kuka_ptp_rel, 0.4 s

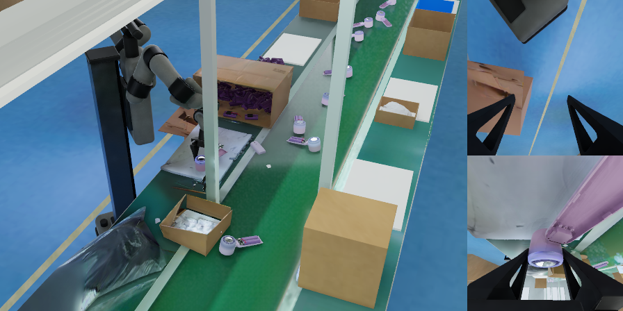R joints -62 76 -92 -124 67 79 10, 207 -328 63, -29 -31 -91, 72 -70 0, 56. L joints -40 114 -96 -116 -53 -12 -16, 111 421 7, 0 1 -100, -82 57 0, 89. Torso joints 566. Base. Camera -429 -2119 1449, 33 74 -58, 92 -40 0

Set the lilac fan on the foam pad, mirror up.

R: PTP_REL {A1 -12.04, A2 -10.22, A3 -17.63, A4 1.09, A5 10.44, A6 -7.02, A7 9.10}
R: GRIP(49.2)
